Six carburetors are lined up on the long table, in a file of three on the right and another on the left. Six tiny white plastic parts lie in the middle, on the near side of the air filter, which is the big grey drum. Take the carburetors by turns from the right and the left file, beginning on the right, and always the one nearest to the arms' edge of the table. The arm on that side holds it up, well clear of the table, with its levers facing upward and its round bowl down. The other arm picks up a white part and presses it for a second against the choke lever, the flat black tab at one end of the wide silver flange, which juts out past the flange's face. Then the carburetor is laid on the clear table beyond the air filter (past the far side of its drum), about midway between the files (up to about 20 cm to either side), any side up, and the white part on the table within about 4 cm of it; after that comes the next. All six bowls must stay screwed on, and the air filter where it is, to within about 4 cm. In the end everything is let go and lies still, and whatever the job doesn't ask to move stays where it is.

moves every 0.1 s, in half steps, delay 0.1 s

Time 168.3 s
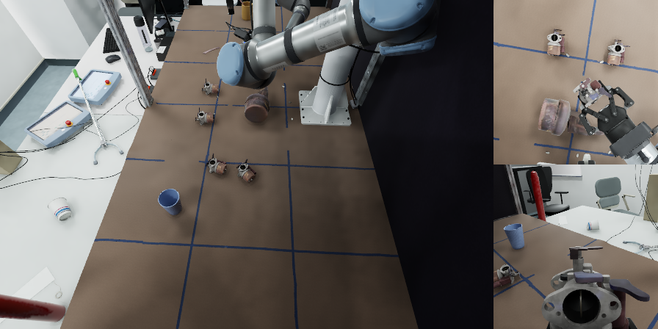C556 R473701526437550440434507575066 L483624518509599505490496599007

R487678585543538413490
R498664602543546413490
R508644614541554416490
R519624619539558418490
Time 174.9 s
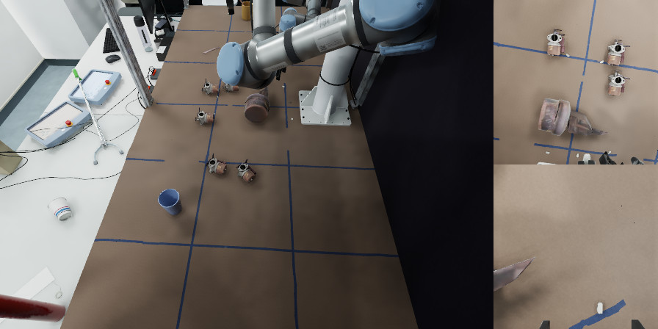C556 R548735563501600501551499586078 L483624518509599505490496599007

R530502500
R514500499
R506500500
hold
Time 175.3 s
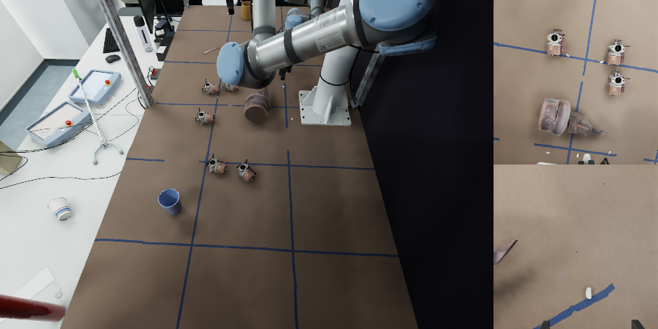C556 R554735564501600500553499585078 L483624518509599505490496599007

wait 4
L496506502500502500493
L487520511500510500493
L473542526500522502493
L458572542500536502493
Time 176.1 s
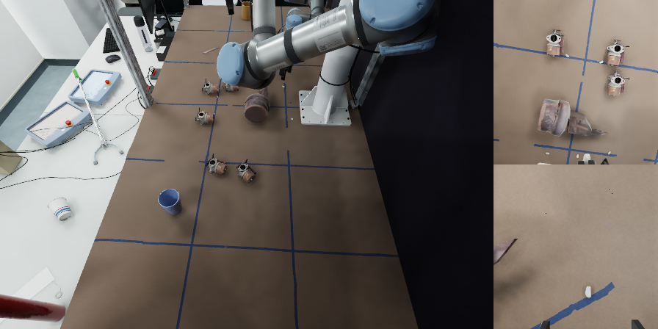C556 R554735564501600500553500585078 L482625518509599505491496600007

L443606559500552504493
L432640574500566504493
L423674584500580506493
L421708593500590506493
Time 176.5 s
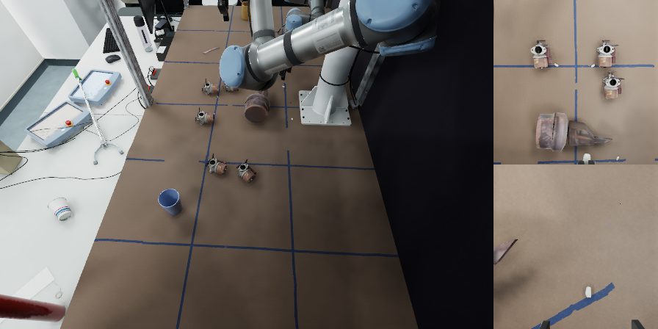C556 R554735564501600500553500585078 L476636524509600503511496599007

L423740594500600506493
L444694573500578504493
L452712571500582504493
L462732566502588504493
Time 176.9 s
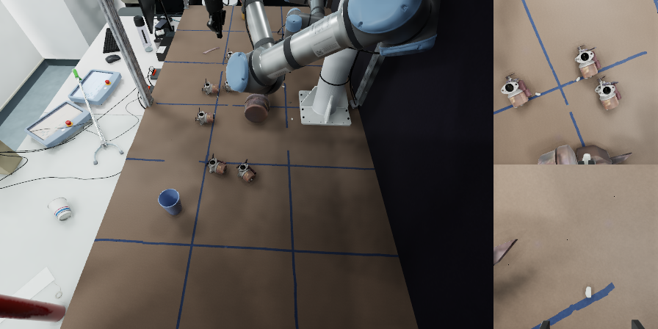C556 R554735564501600500553500585078 L466661535507600501546496589007

L470766566502598506493
L481718549502580504493
L492734544502584504493
L504742536502586504493
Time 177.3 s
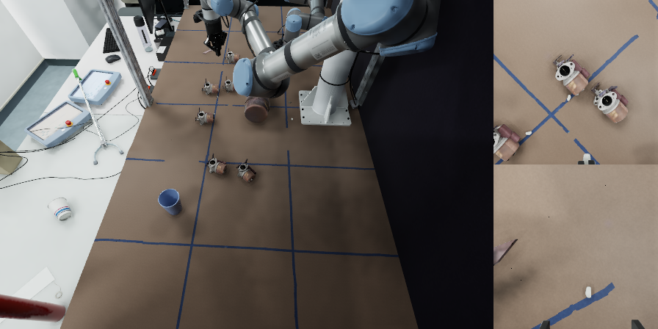C556 R554735564501600500553500585078 L461688542505600500575497566007

L516762531502592504493
L517708521502572504493
L527708515502572504493
L534700506502568504493
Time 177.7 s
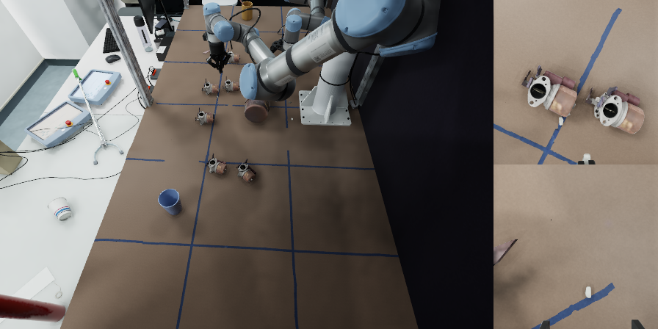C556 R554735564501600500553500585078 L462716546503600499593498537007

L540700500500568504493
L544688496500564504493
L542660494500556502493
L534620492500542502493
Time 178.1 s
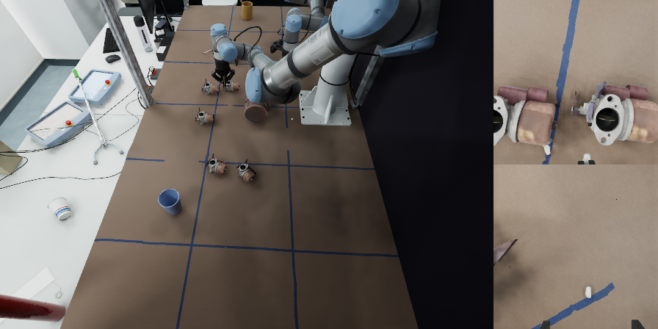C556 R554735564501600500553500585078 L465739547501600500600499510007

L524578495500528500493
L516546497500516500493
L512526497500508500493
L508514500
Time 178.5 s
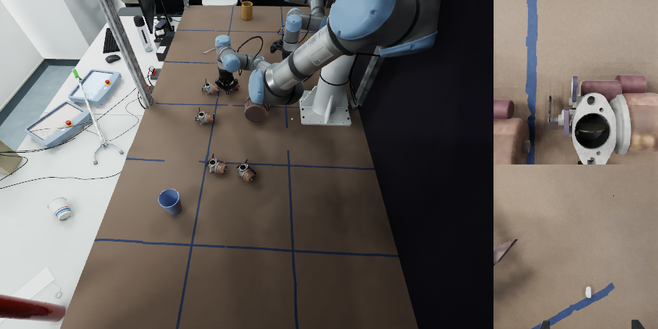C556 R554735564501600500553500585078 L468750546500600500600500496007

L506508500
L506506500
L504504500
L504502500
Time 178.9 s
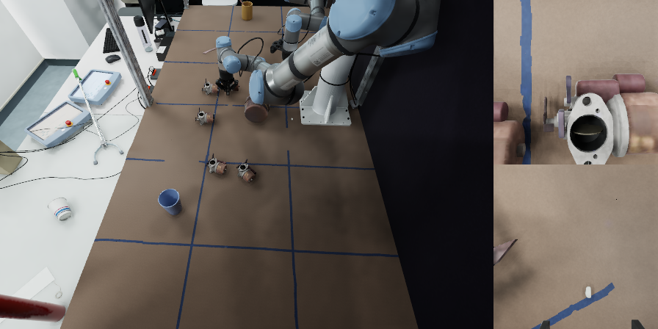C556 R554735564501600500553500585078 L469751546500600500600500495007

hold
hold
hold
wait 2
L498498500500500500515
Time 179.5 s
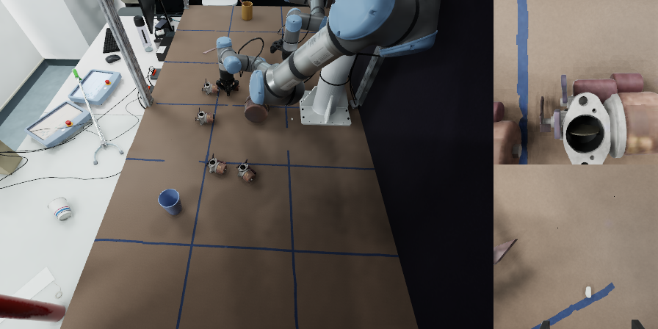C556 R554735564501600500553500585078 L469752546500600500600500495007

L498498500500500500515
L500476496500500500515
L500454492500500500515
L504418468500498500507
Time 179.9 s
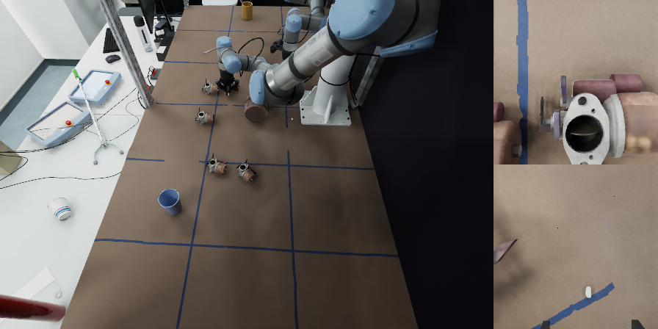C556 R554735564501600500553500585078 L469751546500600500600500495018

L507388444500496500500
L513370417500486500500
L520362397500476500500
L523364381500468500500
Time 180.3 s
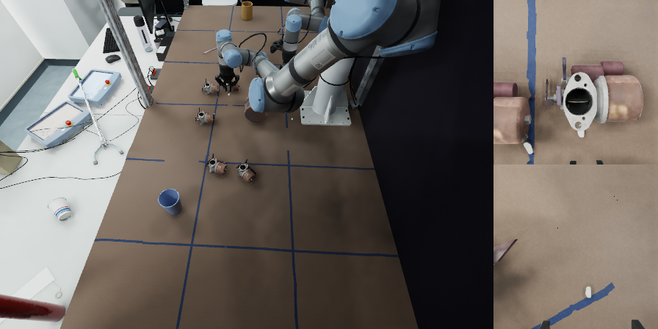C556 R554735564501600500553500585078 L470739541500600500600500497021

L519398403500472500500
L520400397500470500500
L522402389500468500500
L525396376500464500500
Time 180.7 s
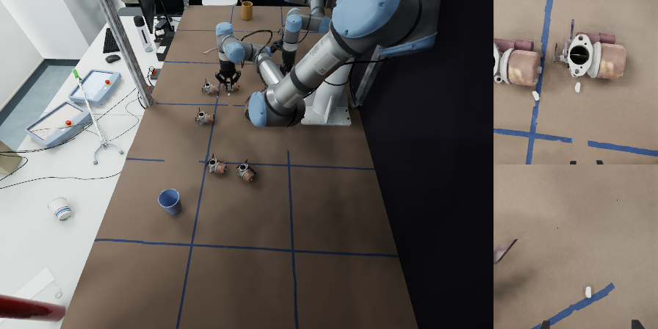C556 R554735564501600500553500585078 L473725528500600500600500509021

L528392362500460502500
L530390354500458502500
L522416387500468502500
L524418385500468500500
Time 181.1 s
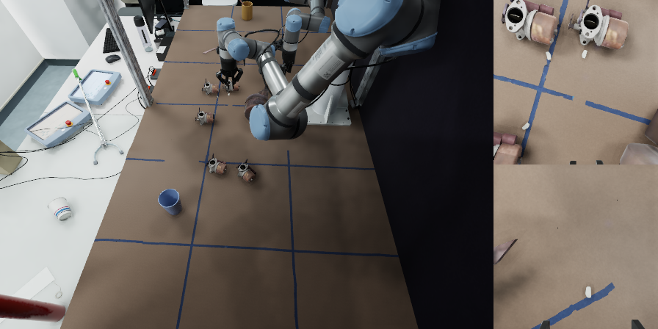C556 R554735564501600500553500585078 L476713512500600500597500524021

L523416381500466500500
L523418379500466500500
L523418379500466500500
L519440409500474500500
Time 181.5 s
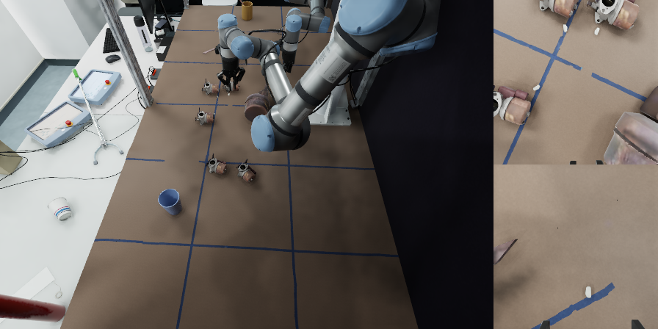C556 R554735564501600500553500585078 L479703498500600500593500537021

L513460437500484500500
L506478466500490500500
L503488482
L500494492
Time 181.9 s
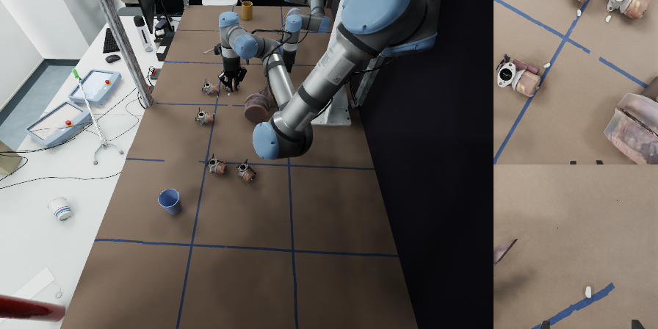C556 R554735564501600500553500585078 L481697490500600500589500545021

L500496496
hold
hold
hold
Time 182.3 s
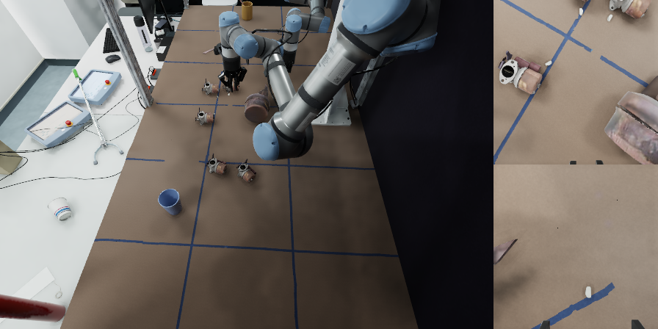C556 R554735564501600500553500585078 L481696489500600500589500546021

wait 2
L497510490
L496534462500498500500
L495568416500494500500
L498606360500490500500
L505634305502486500500
L507612333502488500500
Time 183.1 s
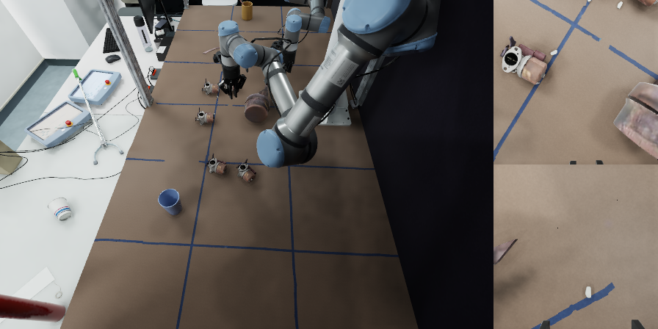C556 R554735564501600500553500585078 L481704480500600499588500548021

L519620297502486500500
L535620266500484500500
L533594308500488500500
L550592277500486500500
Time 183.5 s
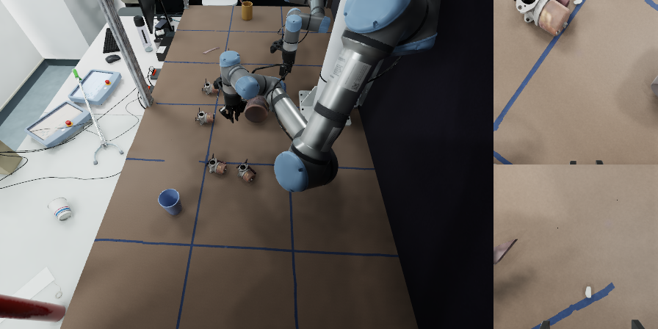C556 R554735564501600500553500585078 L482719456500600500585500553021

L565582260500486500500
L555560309500488500500
L567552298500486500500
L573540306500488500500
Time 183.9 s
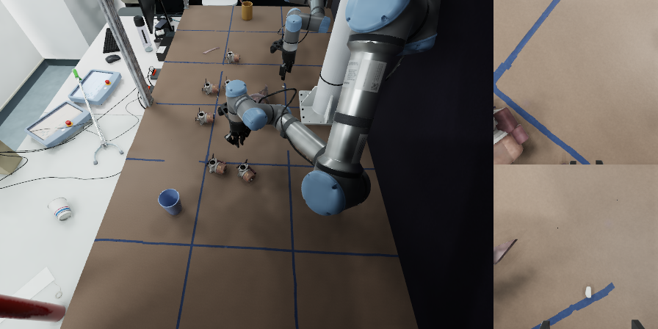C556 R554735564501600500553500585078 L489729429500600500582500558021

L574530318500488500500
L564522352500490500500
L544512399500494500500
L529506440
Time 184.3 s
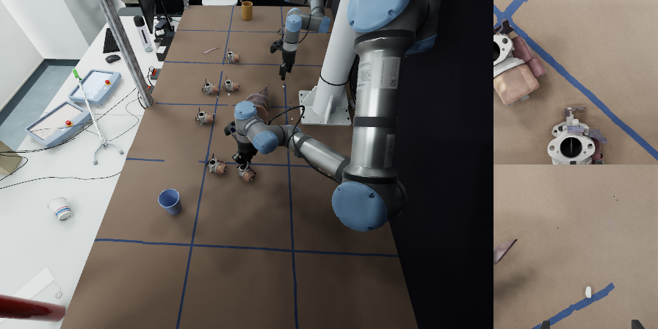C556 R554735564501600500553500585078 L497733408500600500579500562021

L514502471
L507500488
L504500496
hold
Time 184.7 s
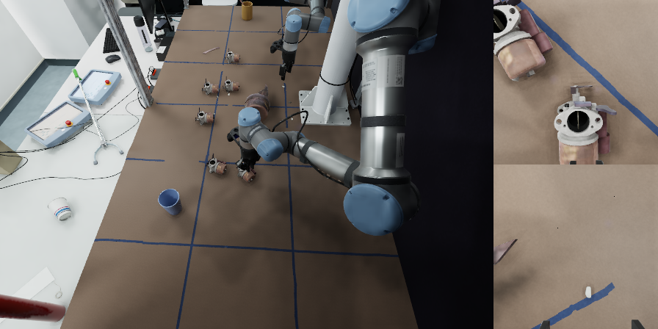C556 R554735564501600500553500585078 L499734402500600500578500563021

hold
hold
hold
R500508500500500500460 L500508502500500500540
R498516502500500500460 L500516502500498500540
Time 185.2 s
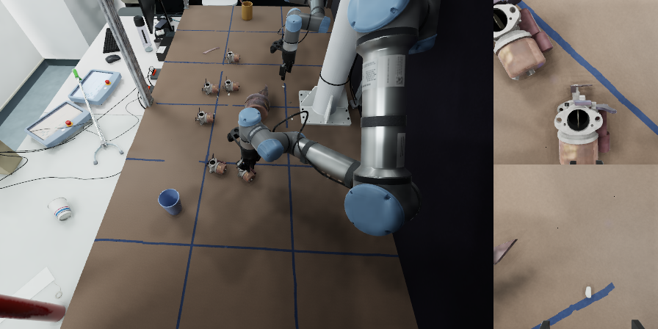C556 R554735564501600500553500585078 L499734402500600500578500563021

R498528504500500500460 L500528502500498500540
R496538506 L498538502500498500540
R496542506500500500460 L498542504500498500540
R496534506500500500472 L498534504500500500537
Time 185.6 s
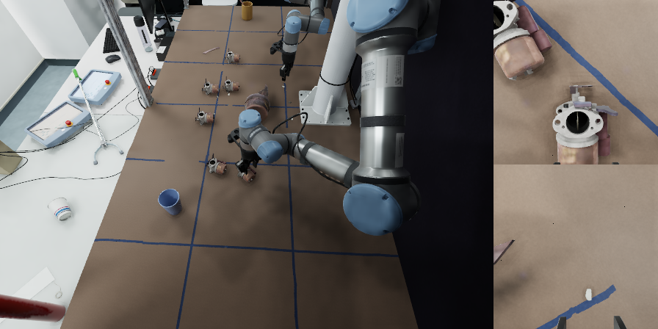C556 R553738564501600500553500585044 L500736402500600500577500563056

R498532504500500500483 L498532502500500500527
R498532504500500500483 L498532502500500500527
R498532502500500500491 L500532500500500500515
R500532502 L500532500
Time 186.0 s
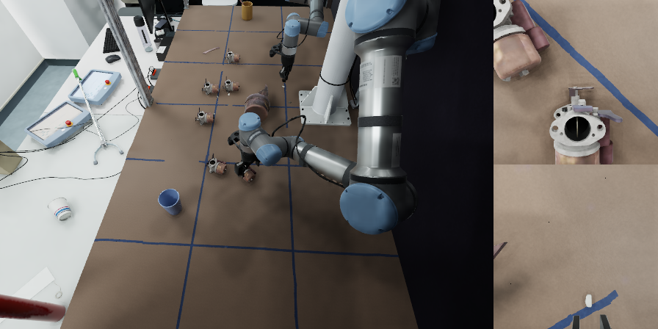C556 R553742564501600500553500585022 L499740403500600500577500563087

R500528502 L500526500
R500526502 L500524500
R500524502 L500524500
R500522500 L498522500
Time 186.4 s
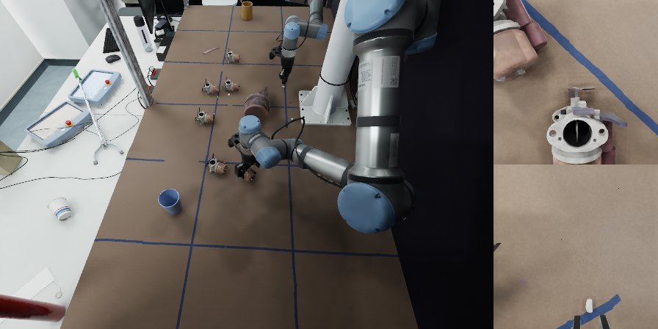C556 R553745564501600500553500585021 L499743403500600500577500563088

R500522500 L498522500
R502520500 L498520500
R502518500 L500520500
R500516500 L500518500
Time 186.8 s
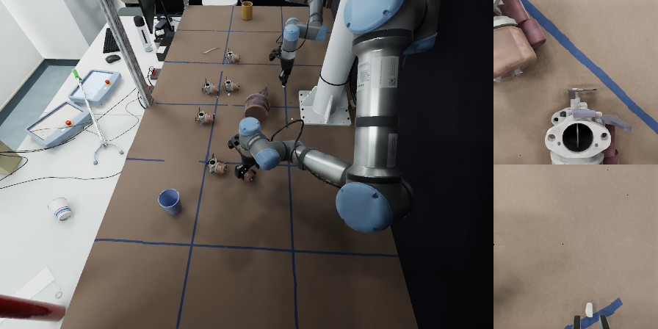C556 R553748565501600500553500585021 L499746403500600500577500563088

R500516500 L500516500
R500512500 L500514500
R500512500 L500512500
R500510500 L500512500
